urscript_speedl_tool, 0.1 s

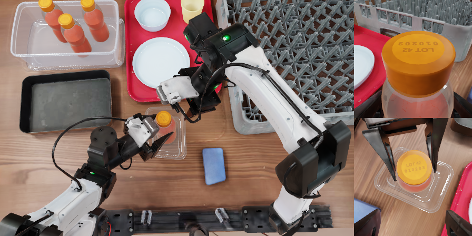R 15 687 249, -44 87 -23, -43 2 90, 59. L -39 769 221, 77 29 57, 60 -1 -80, 60. Camera 890, 0 95 30, 100 0 0

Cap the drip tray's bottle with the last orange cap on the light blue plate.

speedl(in_tool([-0.165, -0.095, -0.117, -0.40, -0.18, 0.87]), a=5) # right
rq_move(97) # right
speedl(in_tool([0.048, -0.020, 0.004, 0.10, -0.18, -0.21]), a=5) # left
rq_move(127) # left
